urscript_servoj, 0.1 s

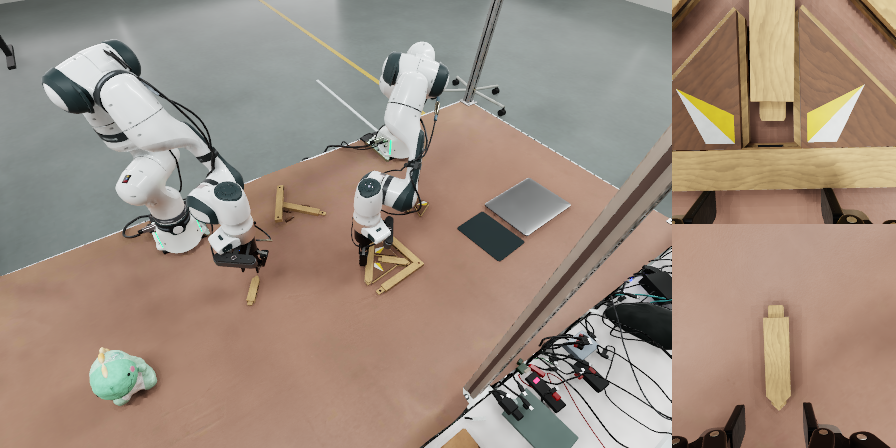R joints 48 -12 -25 -163 -11 152 69, 323 -373 101, 0 0 -100, -60 -80 0, 45. L joints -40 43 -13 -97 14 139 -111, 427 14 11, 0 2 -100, 78 -62 -1, 75. Camera 1061 -512 1104, -56 36 -75, 53 85 1
servoj([0.8295, -0.2149, -0.4407, -2.8486, -0.1919, 2.6512, 1.2123]) # right
rq_move(126) # right
servoj([-0.6958, 0.7584, -0.2201, -1.7006, 0.2482, 2.4197, -1.9333]) # left
rq_move(41) # left

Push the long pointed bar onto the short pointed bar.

rq_move(127) # right
servoj([-0.6704, 0.7559, -0.2326, -1.7125, 0.2448, 2.4412, -1.8902]) # left
rq_move(39) # left
